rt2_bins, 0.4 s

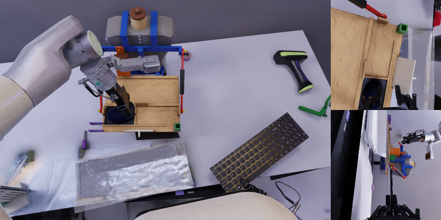R 136 -235 71, 80 60 5, -10 4 99, 4. L 425 74 191, -22 -28 -93, -97 0 23, 27. Camera 124 29 848, 38 -9 -92, -22 -98 0

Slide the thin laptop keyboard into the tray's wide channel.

0 147 156 140 118 108 185 255 118 102 143 98 169 157 157
